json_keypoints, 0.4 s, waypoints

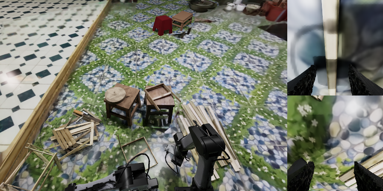R 219 -279 179, -1 0 -100, 83 -55 -1, 65. L 64 -25 13, -1 3 -100, -99 -17 0, 54. Camera -86 -13 1187, 67 -4 -74, -3 -100 2
{"right": {"points": [219.5, -278.5, 298.7, 183.1, -255.1, 178.9, 254.0, -302.2, 178.4]}, "left": {"points": [64.6, -28.1, 133.2, 27.4, -31.3, 13.3, 100.0, -18.8, 13.1]}}

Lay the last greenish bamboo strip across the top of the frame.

{"right": {"points": [219.6, -278.5, 298.7, 182.6, -254.9, 179.0, 254.2, -302.4, 178.4]}, "left": {"points": [64.7, -28.9, 133.1, 29.1, -32.0, 13.3, 98.8, -20.0, 13.1]}}
